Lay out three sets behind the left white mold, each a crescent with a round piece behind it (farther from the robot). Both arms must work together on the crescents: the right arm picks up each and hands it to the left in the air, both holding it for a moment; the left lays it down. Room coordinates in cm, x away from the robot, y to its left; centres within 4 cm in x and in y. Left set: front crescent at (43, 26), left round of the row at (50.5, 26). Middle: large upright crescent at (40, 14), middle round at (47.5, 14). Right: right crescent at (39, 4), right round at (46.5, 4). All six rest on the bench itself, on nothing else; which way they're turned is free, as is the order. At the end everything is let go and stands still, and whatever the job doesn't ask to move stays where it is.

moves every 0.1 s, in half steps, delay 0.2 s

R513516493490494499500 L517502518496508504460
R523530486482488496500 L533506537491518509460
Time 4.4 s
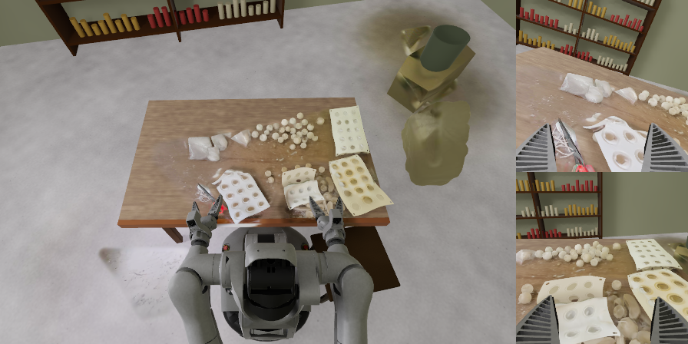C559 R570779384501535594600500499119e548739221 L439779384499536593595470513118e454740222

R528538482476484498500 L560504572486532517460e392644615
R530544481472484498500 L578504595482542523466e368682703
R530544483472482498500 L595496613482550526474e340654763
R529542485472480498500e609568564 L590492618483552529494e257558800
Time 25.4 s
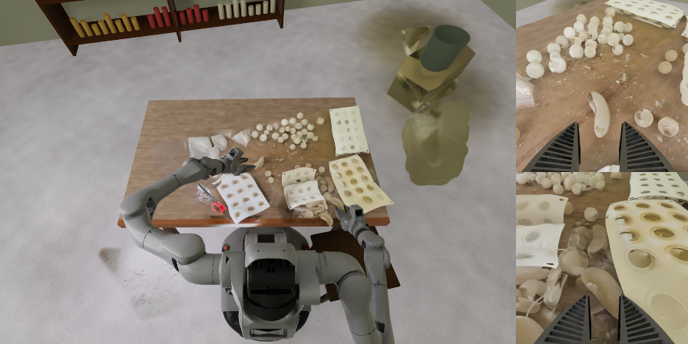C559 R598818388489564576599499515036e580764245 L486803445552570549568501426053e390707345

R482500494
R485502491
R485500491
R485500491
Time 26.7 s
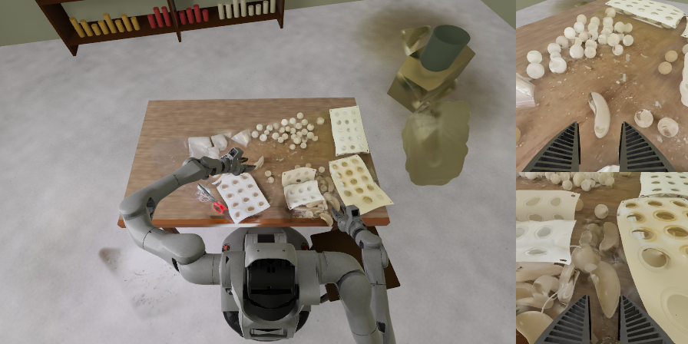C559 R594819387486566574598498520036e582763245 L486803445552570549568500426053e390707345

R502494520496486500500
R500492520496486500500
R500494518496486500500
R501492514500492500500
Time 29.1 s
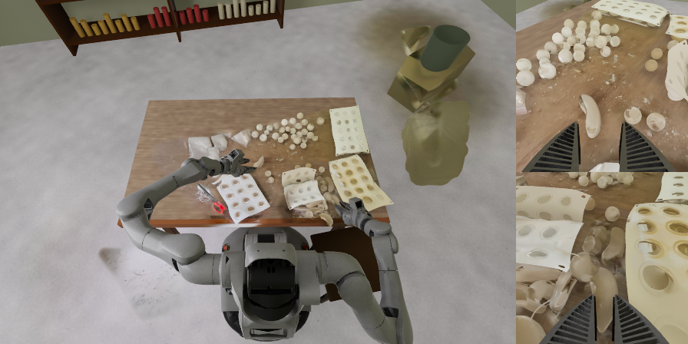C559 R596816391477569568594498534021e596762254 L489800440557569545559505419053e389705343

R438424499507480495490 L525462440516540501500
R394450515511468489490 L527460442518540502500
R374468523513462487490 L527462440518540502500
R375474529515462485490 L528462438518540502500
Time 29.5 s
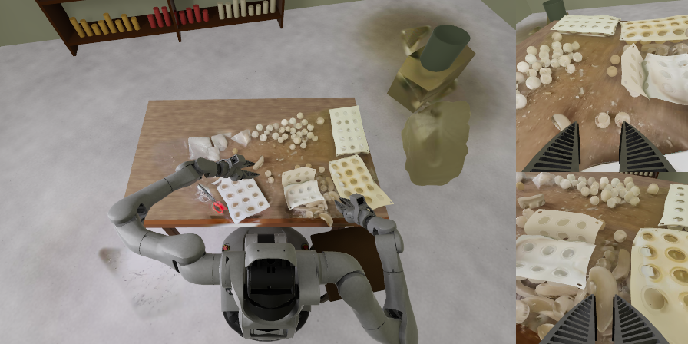C559 R588801390473568568591495541021e599760255 L494792428567565535534515407053e385702338

R375476533515462485490 L528464438518540504500
R374470537518460483490 L528462438518540504500e495504488
R376468539520460484490 L533466439518540502500e498510496
R376468541520460484490 L538488431514540503500
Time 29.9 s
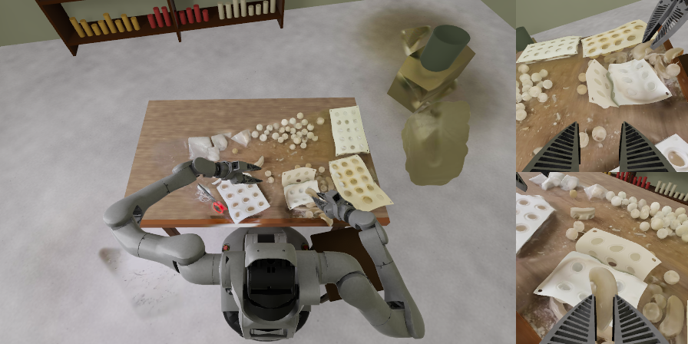C559 R561797395460565565576483563021e605758261 L499784416574563523506528404053e384701335

R382466542520462484490 L556512455510528503500
R390464545520464484490 L570530482506516501500
R422468539517474487490 L563542495502508500500
R453468536515482491490 L552542501
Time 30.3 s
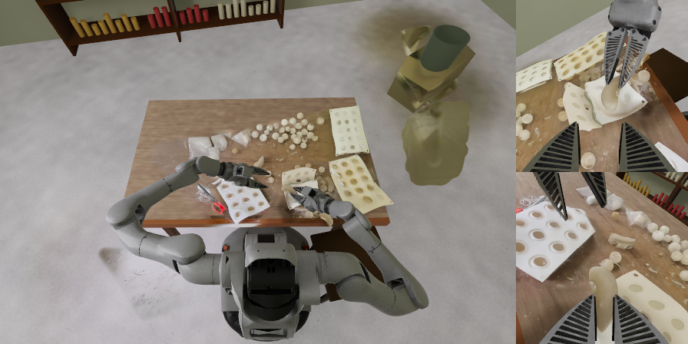C559 R537794399449563559556472578021e613757275 L507781407577562513486536408053e384702336

R480482522508492495490 L536534503
R499488516 L524526502e515526515
R503496506 L510516501e508520505
R504498504 L501514494
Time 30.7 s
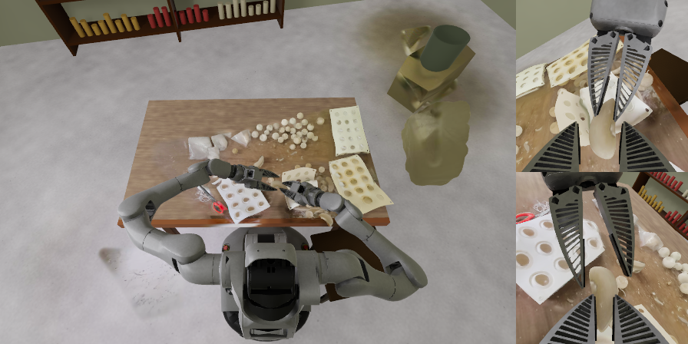C559 R524790404444561556542462583021e616755289 L518787407578562511483538409053e390708344

R504498504 L496510496
R504498504 L498506500
R504500504 L498506500
R504500504 L498506500
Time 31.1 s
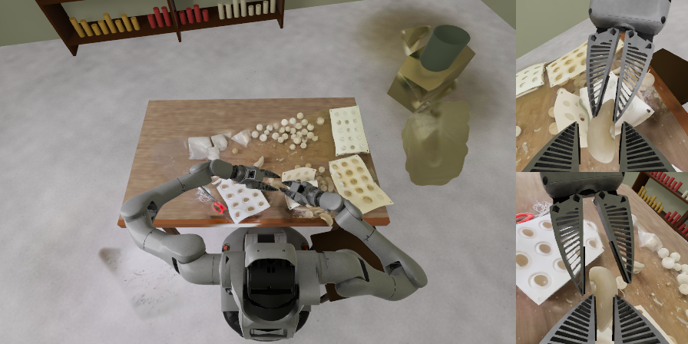C559 R524789404444561556542462582021e616755289 L519789407578562511483537409053e390710344

R504500502 L498506500
R504498504 L498506500
R504500504 L498504500
R504500502
R504500502
R504500502
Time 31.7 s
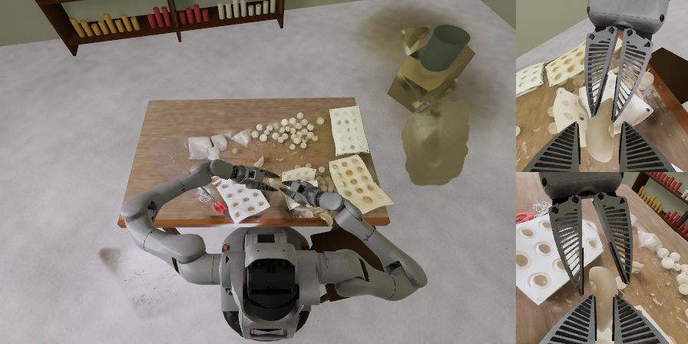C559 R524789404445561557542462582021e616755289 L519789407578562510482537409053e390710344

R504500504
R504500502 L498502500500500500460
L500502500500500500460
L500500500500500500476
L500500500500500500487
L500500500500500500487
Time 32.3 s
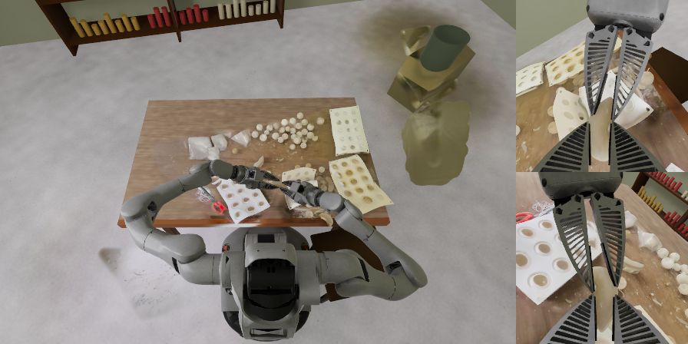C559 R524789404445561557542462582021e616755289 L519789407578562510483537409024e390710344

L500500500500500500487
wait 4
R502500502500500500527
R502500502500500500527
R513484485498500500519
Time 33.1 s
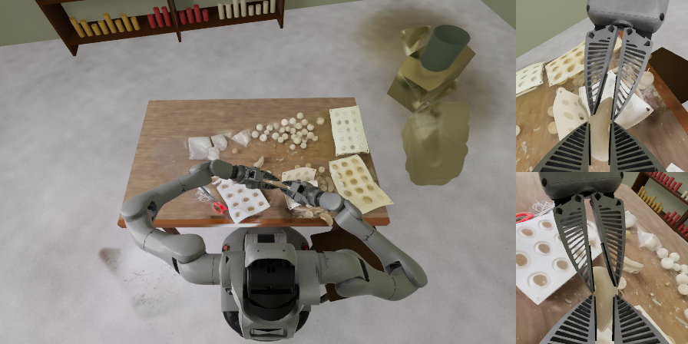C559 R524789404445561557542461582024e616755289 L519789407578562510483537409024e390710344

R529470470
R554490432492506505500 L483488507498496500490
R578510410485514511500 L467476513496490500490
R587544397477520516500 L481486553486468497490
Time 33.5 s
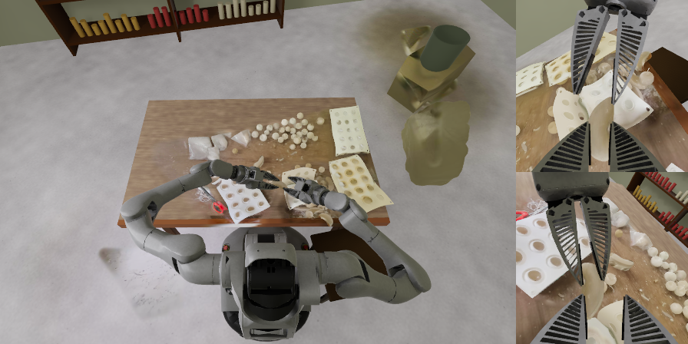C559 R530784405447561559543459581046e617754287 L519789407578562510483537409024e390710344

R593558406477526516500 L500506588478450496490
R596558412477528516500 L513520600476444498490
R598554414479528516500 L517522600474444498490
R601552419479528516500 L520524598474444498490e550544547
